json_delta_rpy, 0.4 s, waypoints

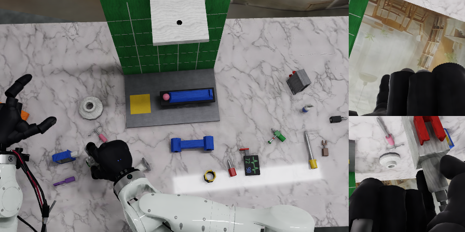R 343 194 130, -5 76 -65, -100 -5 2, 21, tips -14 -141 196, -3 -163 188, -30 -137 94, -13 -136 82, 2 -128 80. L 459 307 267, 50 -72 -48, 86 49 16, 95, tips -78 105 188, -69 223 185, -29 139 85, -18 136 76, 1 130 70. Camera 165 -24 1124, 29 0 -96, -2 -100 0

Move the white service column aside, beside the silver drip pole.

{"right": {"position": {"x": -0.6, "y": 0.7, "z": -7.9}, "grip": 0.00, "thumb": {"thumb_x": -0.3, "thumb_y": -0.2, "thumb_z": 0.0}, "index": {"index_x": -0.1, "index_y": -0.2, "index_z": 0.1}}, "left": {"position": {"x": 0.1, "y": -0.1, "z": -0.1}, "rotation": {"roll": 0.0, "pitch": -0.1, "yaw": 0.1}}}
